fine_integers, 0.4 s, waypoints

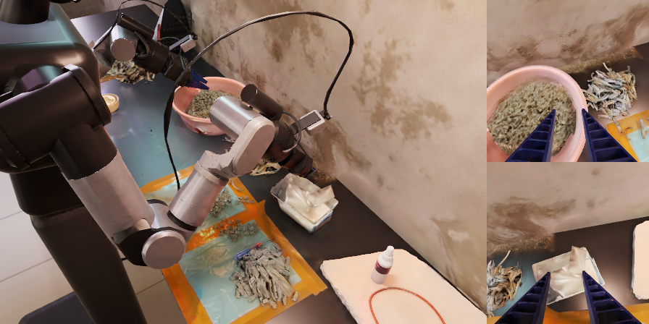R 474 -278 222, 74 2 -67, -11 -98 -15, 43. L 445 193 212, 78 -27 -57, -33 -94 -1, 36. Camera -16 -743 839, 40 61 -68, 84 -54 0
47416,-27831,22193,-27734,2457,-12275,4294,44507,19285,21212,26185,-4510,13744,3641

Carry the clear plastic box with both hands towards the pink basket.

51132,-32588,18936,-27367,7045,-9446,4213,44279,4595,17856,25437,-6031,13240,3602
